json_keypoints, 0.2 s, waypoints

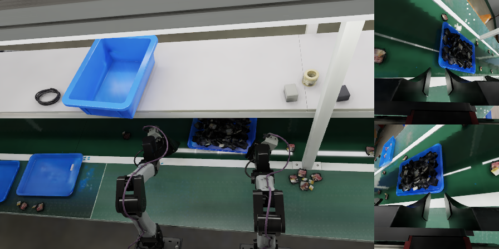R 436 -183 100, 89 10 -43, -11 -89 -43, 39. L 460 201 99, 86 -25 -44, 4 -84 54, 39. Camera -248 -185 1340, 54 22 -81, 12 -98 -18
{"right": {"points": [328.1, -195.6, 151.7, 438.7, -157.2, 112.3, 432.4, -209.5, 86.9]}, "left": {"points": [356.4, 230.6, 152.3, 460.9, 176.4, 115.1, 458.6, 225.6, 83.2]}}

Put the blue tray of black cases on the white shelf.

{"right": {"points": [369.8, -205.1, 140.9, 480.7, -161.0, 109.6, 477.6, -211.2, 81.2]}, "left": {"points": [397.2, 217.0, 139.5, 501.8, 161.3, 106.7, 503.7, 207.3, 78.7]}}
